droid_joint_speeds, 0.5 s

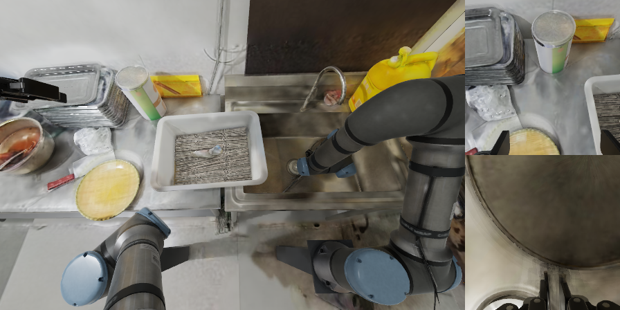R joints -85 -140 -125 -4 90 55, 468 -450 -216, 0 0 -100, -76 -65 0, 16. L joints -45 -54 -110 -85 70 42, 381 421 427, 49 0 -87, -2 -100 -1, 88. Camera 80 -8 757, 42 0 -91, -1 -100 -1

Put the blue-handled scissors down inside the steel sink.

[0.00, 0.11, -0.03, -0.08, 0.00, 0.00, 0.36, 0.00, 0.00, 0.00, 0.00, 0.00, 0.00, 0.00]
